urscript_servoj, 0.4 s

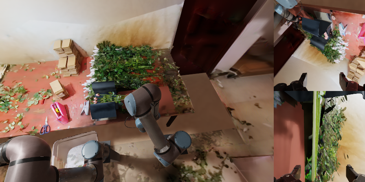R joints 122 -42 139 -261 -117 -259, 438 -24 103, 97 4 -26, 26 -2 97, 87. L joints 187 -78 84 -27 -139 128, 24 665 401, 82 -52 -23, 32 76 -57, 66. Camera -127 -3 1103, 52 -3 -85, -10 -100 -2
servoj([2.1223, -0.7288, 2.4306, -4.5502, -2.0478, -4.5244]) # right
rq_move(2) # right
servoj([3.2617, -1.3577, 1.4584, -0.4785, -2.4212, 2.2386]) # left
rq_move(64) # left

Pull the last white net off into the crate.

servoj([2.2467, -0.7201, 2.5388, -4.6449, -2.1667, -4.4794]) # right
rq_move(0) # right
